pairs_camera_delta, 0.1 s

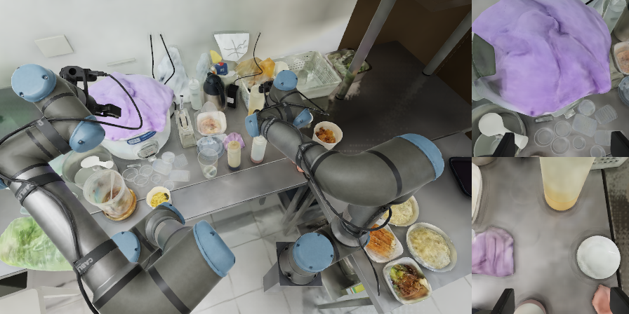R 137 -166 1156, -10 29 95, 96 -21 16, 87. L -424 -133 821, -5 4 100, 100 1 5, 88. Camera 1070, 2 -53 -85

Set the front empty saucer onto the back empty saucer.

R: position x=+38 y=+21 z=+63 rotation rx=-7.8 ry=+2.9 rz=+1.0 grip=+1
